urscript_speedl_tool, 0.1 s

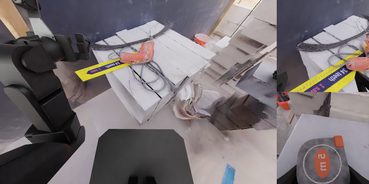R 738 336 289, 50 57 65, 79 1 -61, 62. L -217 172 300, 9 31 94, 100 0 -10, 99. Base. Camera 956, 0 87 50, 100 -1 0

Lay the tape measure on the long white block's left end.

speedl(in_tool([-0.050, -0.012, 0.032, 0.00, -0.03, -0.01]), a=5) # right
rq_move(144) # right
speedl(in_tool([0.000, 0.000, 0.000, 0.00, 0.00, 0.00]), a=5) # left
rq_move(2) # left
set_base([0.000, 0.000, 0.00])
